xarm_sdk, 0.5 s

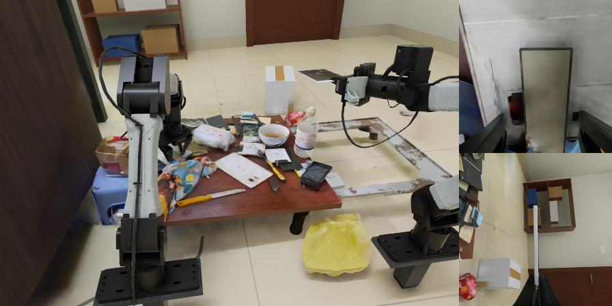R 347 -203 291, 81 57 -11, 11 2 99, 3. L 448 262 29, 10 3 -99, 62 -78 4, 54. Camera -381 203 548, 84 -12 -53, -15 -99 0
right.set_servo_cartesian([347.5, -202.9, 291.2, 96.2, -2.6, 124.7])
right.set_gripper_position(26)
left.set_servo_cartesian([447.6, 262.4, 29.2, 177.7, -5.4, 38.5])
left.set_gripper_position(465)

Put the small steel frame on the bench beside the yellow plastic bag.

right.set_servo_cartesian([347.7, -203.0, 291.4, 96.1, -2.6, 124.7])
right.set_gripper_position(0)
left.set_servo_cartesian([444.2, 263.3, 26.2, 178.4, -4.8, 38.1])
left.set_gripper_position(0)
